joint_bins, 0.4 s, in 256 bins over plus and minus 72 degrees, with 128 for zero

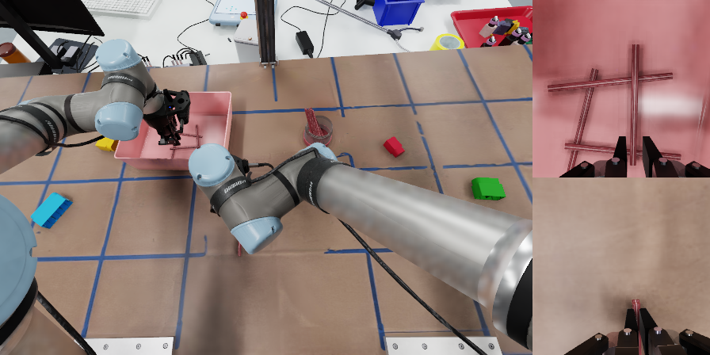R joints 126 -59 100 -132 -91 36, 418 93 20, 0 -1 -100, 1 -100 1, 6. L joints -85 -122 -93 -55 90 92, 655 295 53, 0 0 -100, -100 -4 0, 15. Camera 221 -17 704, 41 4 -91, -2 -100 -5

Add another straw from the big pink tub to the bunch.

128 128 128 128 128 128 10 128 128 128 128 128 128 46
